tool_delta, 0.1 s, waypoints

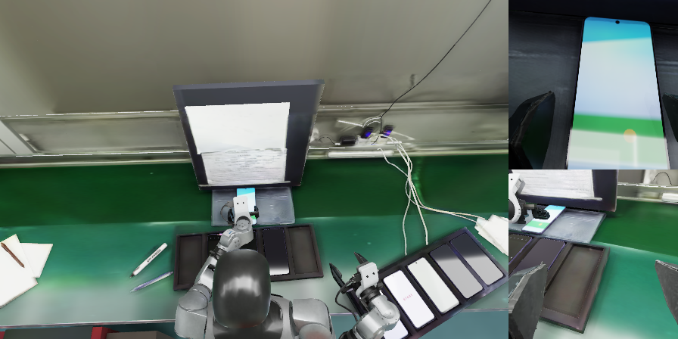R 253 915 284, -40 26 88, 91 7 40, 80. L -56 1049 524, -4 59 81, 99 -6 9, 79. Camera 1086, -1 83 56, 100 2 0

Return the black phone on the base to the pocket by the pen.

L509505503500502501501
